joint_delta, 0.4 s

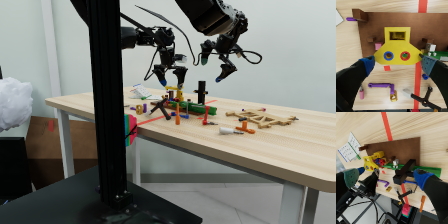R joints 47 18 -26 49 67 -20 -75, 404 -98 155, 18 52 -83, -27 -78 -56, 94. L joints -35 -1 30 60 -16 21 76, 367 58 90, 25 -1 -97, -8 -100 -1, 81. Camera -400 -547 230, 75 61 -25, 63 -77 0

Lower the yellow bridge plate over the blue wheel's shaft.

R500500500500500500500501 L485490544494456520484459
